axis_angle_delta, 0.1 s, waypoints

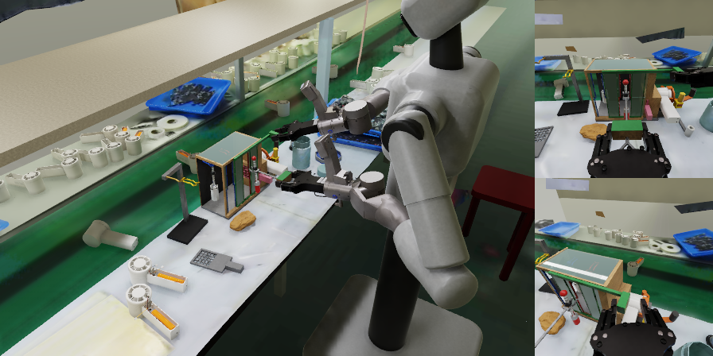R 447 7 190, 89 31 -34, 33 -94 0, 41. L 332 147 141, 98 -1 -20, -1 -100 1, 50. Camera -187 1022 825, 46 -69 -56, -84 -55 -1

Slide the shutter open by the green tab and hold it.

right position: 0.0 0.1 0.0; rotation: 0.11 -0.39 -0.92 0.2; gripper: 4.0
left position: 4.9 0.1 0.2; rotation: 0.43 -0.62 0.65 0.8; gripper: 0.8
